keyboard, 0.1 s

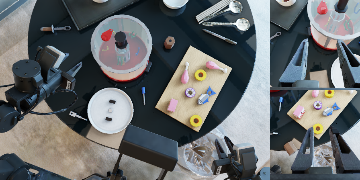R 254 722 -33, -15 61 78, 98 3 17, 24. L -182 694 199, 45 56 69, 84 0 -54, 43. Camera 960, 0 99 16, 100 0 0

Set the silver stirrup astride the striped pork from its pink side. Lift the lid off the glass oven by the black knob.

R> a10 f3 w14 q2 x1 L> d12 f3 w9 e1 x1
